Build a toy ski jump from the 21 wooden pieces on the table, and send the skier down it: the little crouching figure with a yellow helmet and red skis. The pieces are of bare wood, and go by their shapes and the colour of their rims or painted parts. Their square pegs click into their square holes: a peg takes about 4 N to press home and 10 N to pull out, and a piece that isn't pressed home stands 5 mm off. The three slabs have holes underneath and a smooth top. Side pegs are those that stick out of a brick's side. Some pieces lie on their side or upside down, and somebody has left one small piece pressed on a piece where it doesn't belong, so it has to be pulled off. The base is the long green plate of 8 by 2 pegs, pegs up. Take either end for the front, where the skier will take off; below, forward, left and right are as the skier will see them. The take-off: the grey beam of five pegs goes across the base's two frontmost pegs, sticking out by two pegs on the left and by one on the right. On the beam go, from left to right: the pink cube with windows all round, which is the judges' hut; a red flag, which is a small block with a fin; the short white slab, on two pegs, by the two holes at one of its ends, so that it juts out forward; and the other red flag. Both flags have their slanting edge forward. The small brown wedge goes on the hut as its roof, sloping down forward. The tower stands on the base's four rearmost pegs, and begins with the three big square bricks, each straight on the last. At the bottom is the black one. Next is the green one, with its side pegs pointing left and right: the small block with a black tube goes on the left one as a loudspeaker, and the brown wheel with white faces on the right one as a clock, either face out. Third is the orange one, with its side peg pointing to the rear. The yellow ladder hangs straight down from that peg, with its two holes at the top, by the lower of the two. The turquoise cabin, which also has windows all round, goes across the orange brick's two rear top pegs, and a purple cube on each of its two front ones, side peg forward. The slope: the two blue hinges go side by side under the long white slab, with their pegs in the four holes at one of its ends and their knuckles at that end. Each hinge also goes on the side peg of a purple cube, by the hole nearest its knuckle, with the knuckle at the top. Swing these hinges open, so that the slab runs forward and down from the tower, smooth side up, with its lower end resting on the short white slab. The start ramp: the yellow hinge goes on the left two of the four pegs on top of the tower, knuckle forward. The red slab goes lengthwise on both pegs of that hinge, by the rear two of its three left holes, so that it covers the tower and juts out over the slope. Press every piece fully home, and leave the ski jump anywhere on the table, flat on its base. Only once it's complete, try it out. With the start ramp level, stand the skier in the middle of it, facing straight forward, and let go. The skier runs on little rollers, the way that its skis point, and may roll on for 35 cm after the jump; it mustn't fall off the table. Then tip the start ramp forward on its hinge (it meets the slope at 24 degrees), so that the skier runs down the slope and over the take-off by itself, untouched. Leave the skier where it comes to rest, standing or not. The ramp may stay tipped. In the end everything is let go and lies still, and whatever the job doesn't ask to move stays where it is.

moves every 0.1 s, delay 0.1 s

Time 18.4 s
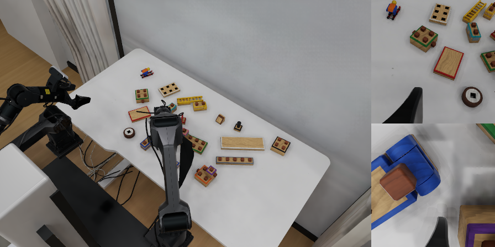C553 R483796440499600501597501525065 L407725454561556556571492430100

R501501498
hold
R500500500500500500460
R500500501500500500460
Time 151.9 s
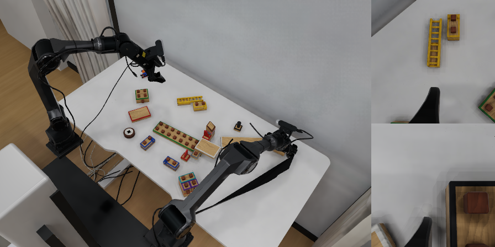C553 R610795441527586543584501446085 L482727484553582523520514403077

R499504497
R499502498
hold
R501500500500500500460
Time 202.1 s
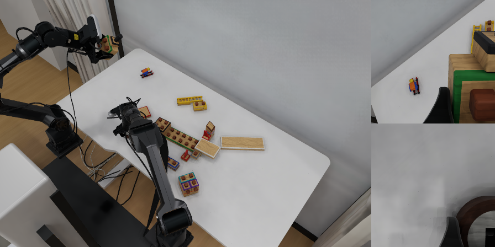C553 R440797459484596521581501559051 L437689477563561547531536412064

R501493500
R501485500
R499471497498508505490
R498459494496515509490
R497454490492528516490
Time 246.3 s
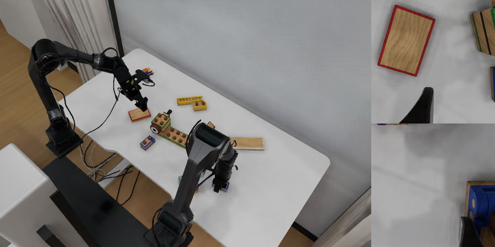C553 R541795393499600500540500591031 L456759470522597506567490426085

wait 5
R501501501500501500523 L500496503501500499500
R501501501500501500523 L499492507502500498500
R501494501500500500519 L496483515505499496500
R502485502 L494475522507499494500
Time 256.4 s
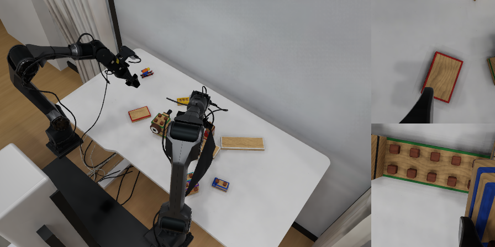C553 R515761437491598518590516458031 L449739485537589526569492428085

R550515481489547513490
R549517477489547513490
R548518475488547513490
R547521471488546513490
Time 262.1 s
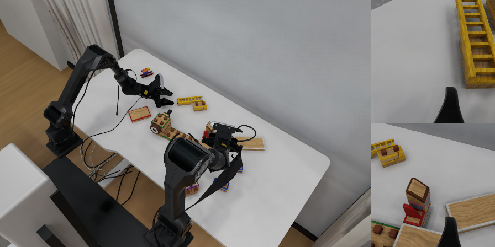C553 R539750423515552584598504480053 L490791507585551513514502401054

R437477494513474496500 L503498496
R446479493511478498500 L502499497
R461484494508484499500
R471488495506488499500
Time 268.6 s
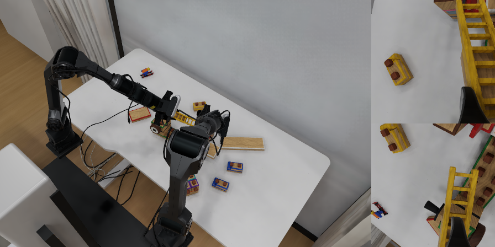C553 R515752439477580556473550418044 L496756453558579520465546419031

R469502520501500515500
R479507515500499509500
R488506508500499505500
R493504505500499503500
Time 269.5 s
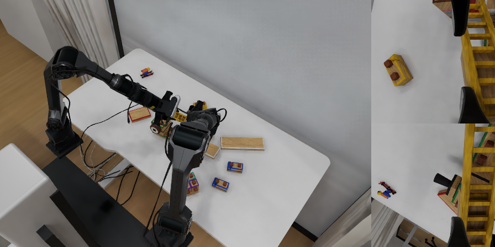C553 R506754446466574558464546419044 L496756452558579520464547419031

R497500501
R497500500
R497500499
R498500499
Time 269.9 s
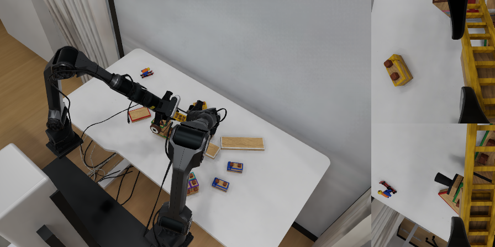C553 R506754446466574558463546419044 L496756452558579520464547419031

hold
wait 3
R498504503
R495508507
R493513511
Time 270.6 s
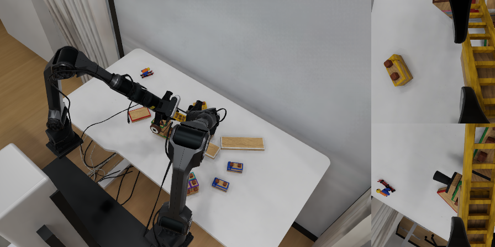C553 R505754446464574557464545419044 L496756452558579520464547419031

R494515514501500499500
R497514514
R498512512
R500508509
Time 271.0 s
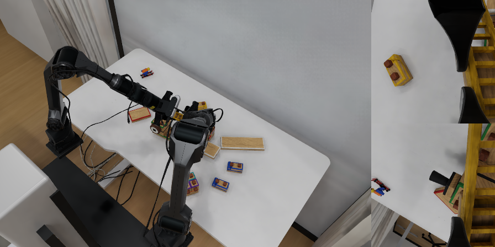C553 R501759450463574556465545418044 L496756452558579520464547419031

R501505507
R503502505
R504501504
R504500503
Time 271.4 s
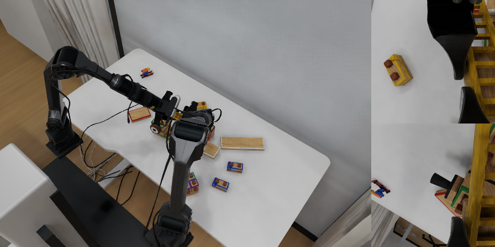C553 R501761451463574557465545418044 L496756452558579520464547419031

R504500502
R504500502
R504500502
R503500502
hold
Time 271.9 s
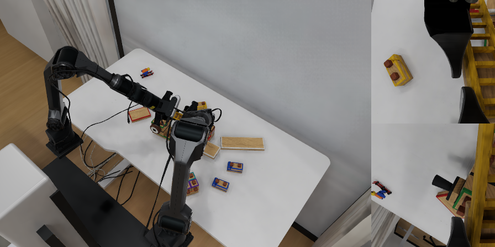C553 R501761452464574557464546419044 L496756452558579520464547419032

hold
hold
hold
R500500500500500500460
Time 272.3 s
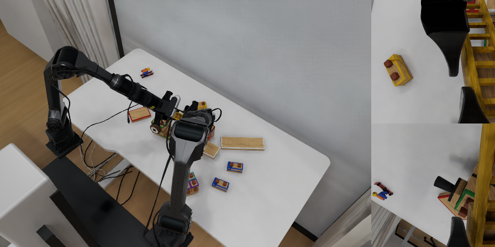C553 R502761452465574558464546419044 L496756452558579520464547419032

R500500499500500500460
R500500500500500500470
R500500500500500500470
R500500500500500500470
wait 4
R506497498500501499490 L500501500500500501540
R512494497500503498490 L500500500500500500540
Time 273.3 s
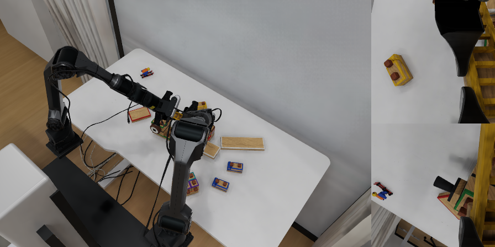C553 R501761452464574558464546419031 L496756452558579520464547419035

R528487493499507495490 L496496499501500500540
R541481490499510493490 L493491498500500500528
R559473483499515490490 L488482495501500502513
R570468478499518488490 L484475493501500504500
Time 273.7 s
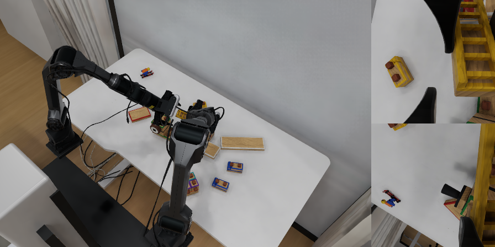C553 R509757451471575559461547421031 L495753451559578520464547419083

R575465471499520487490 L497486481502505511500
R576463467500521487490 L515497470501509517500
R574462463500522486490 L527512456499515521500
R572461461501522486490 L528526447497519524500
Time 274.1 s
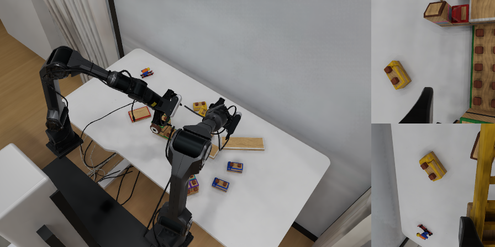C553 R533745443495577563452554431031 L497748444552584517455544422086

R569459457502523485490 L522534440495522524500
R566457454503523485490 L518535436493524523500
R562454450503524485490 L511534433491526520500
R559452448504524484490 L507532431489527518500
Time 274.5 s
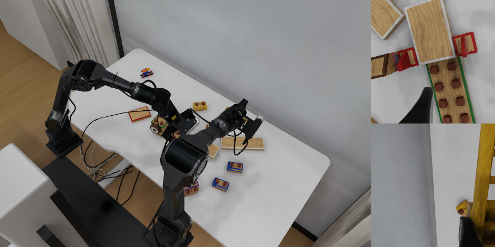C553 R555731430523574563445564446031 L507758425533594502429526435086

R553453448504523485490 L502531434489526515500
R547454449504521485490 L499530439489525513500
R537461455504518487490 L496529451491519510500
R529465461504515488490 L495529462492515507500
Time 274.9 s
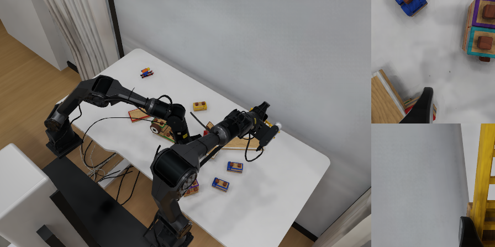C553 R571716415549566557444574463031 L509768404517597483411508455086

R520475470503511491490 L496524477495509505500
R515481477502507493490 L498520487497505503500
R509489486501504496490 L499511494499502502500
R505494492500502497490 L500505497
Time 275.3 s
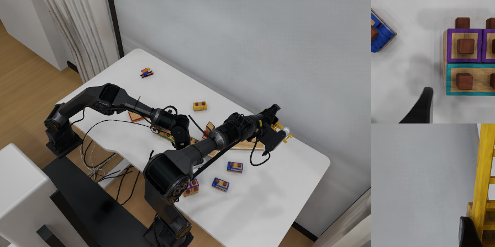C553 R578708407561559553447580472031 L508775397510597477407501463086

R503496495 L501502497
R502497495 L501501498
R502497496 L500502498
R502497496 L500502498
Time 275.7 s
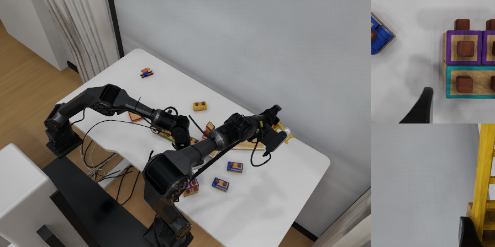C553 R578708406561559553447580472031 L508775396510597477407501464086

R503497496 L499502499
R502498497 L499501499
hold
hold
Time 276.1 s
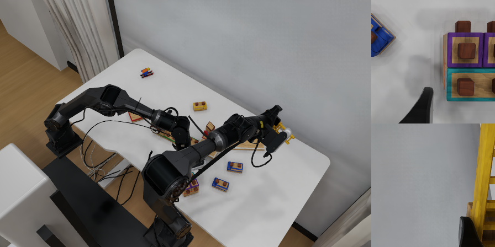C553 R579707405563558552448581473031 L508776396510597477407501464086

hold
hold
L500507499
L500513497
L501523495
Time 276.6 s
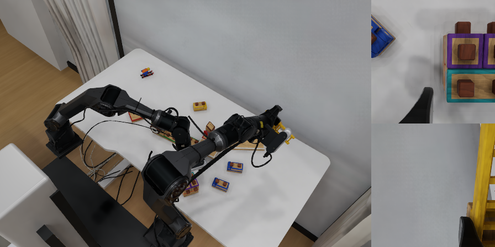C553 R579707405563558552448581473031 L508777396510597476407501464086

L502530493
L503533491
L504533491
L505528492
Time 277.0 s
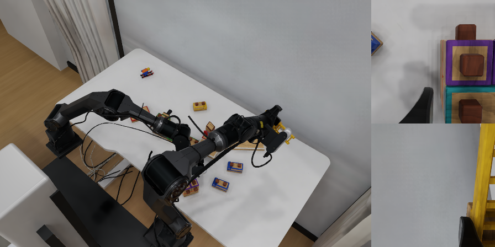C553 R579707405563558552449581472031 L508786394508597477407499464086

L506523493
L506514495
L506509496
L505503497
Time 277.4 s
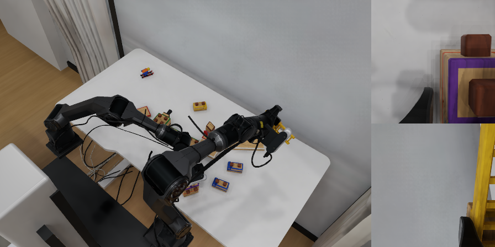C553 R579707405563558552449581472031 L508794392508597477407499464086

L504500498
L503499498
L504499499
L503499499
L503499499
L502500499
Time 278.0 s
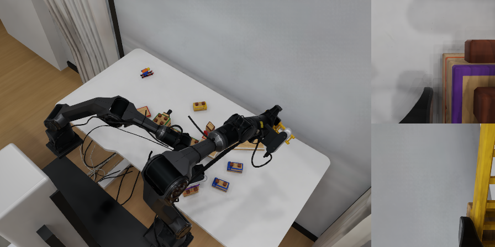C553 R579707405563558552449581472031 L509795391509597477407500464086

hold
hold
hold
L500500501500501501460
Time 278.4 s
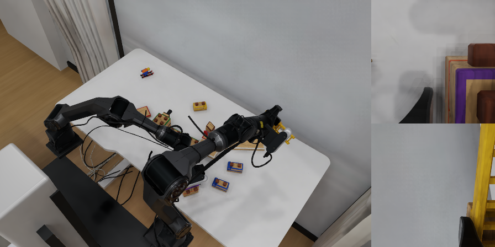C553 R579707405563558552449581472031 L509795391510597476407501464086

L499500500500501501460
L499500500500501501460
L499500501500500501460
L499500501500500501460
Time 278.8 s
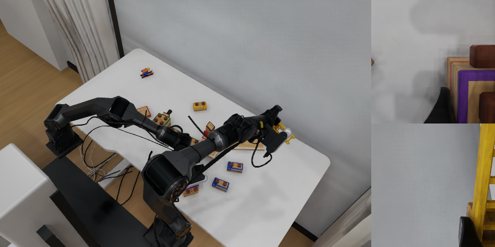C553 R579707405563558552449581472031 L510795391510597476407501464064

L500500501500500500460
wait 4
L500492500
L499485500
L497475502498491503490
L495465504495482506490
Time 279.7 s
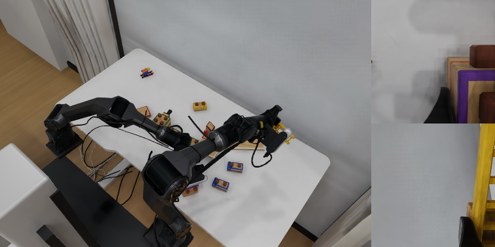C553 R579707405563558552449581472031 L509794391509597476407500464064

L492464507492469510490
L488469510490460513490
L485475511489454516490
L484479511489452517490
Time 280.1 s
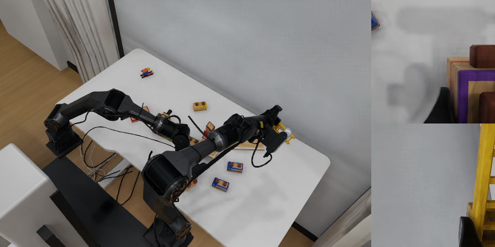C553 R579707405563558552449581472031 L506784393507596472423487437064

L484481510490452517490
L485482510490452517490
L485483510490452518490
L486483510490451518490
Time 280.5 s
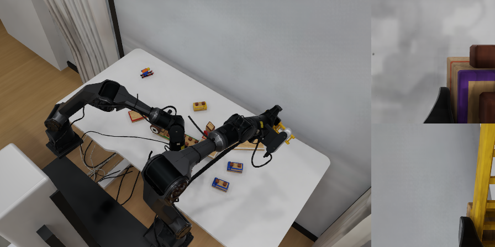C553 R579707405563558552449581472031 L499780396503594465469467411064

R496505501500500502490 L487484510491451518490
R492510502499499504490 L487484510491451518490
R481523503499498510490 L486485510491452519490
R472533505498497515490 L486486510491452519490
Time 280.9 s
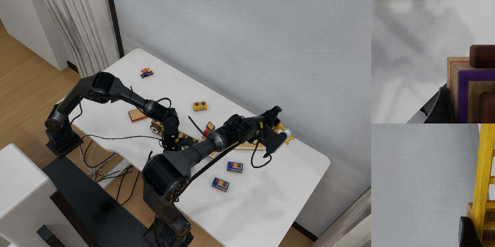C553 R578709404562559552448580472031 L493776399502591458526459413064

R456545506497495522490 L486486510491452520490
R445553507496494527490 L485487509492452521490
R435555505495493530490 L484487509492453521490
R430554503495492531490 L484488509492453522490
